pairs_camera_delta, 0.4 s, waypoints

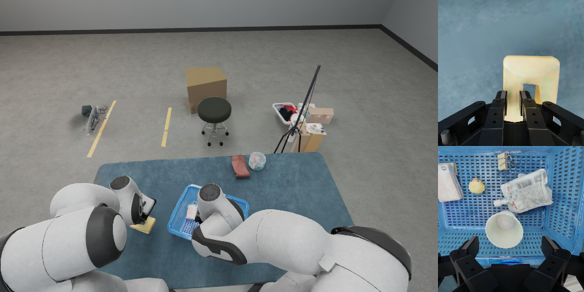R -29 359 920, 0 65 76, 95 24 -21, 85. L -366 346 1024, 0 65 76, -31 72 -62, 15. Camera 1082, 0 -64 -77

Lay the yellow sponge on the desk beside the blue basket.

R: position x=-8 y=+8 z=+7 rotation rx=+0.0 ry=-0.1 rz=+0.0 | L: position x=-7 y=+5 z=+9 rotation rx=+0.0 ry=+0.0 rz=+0.1 grip=-15
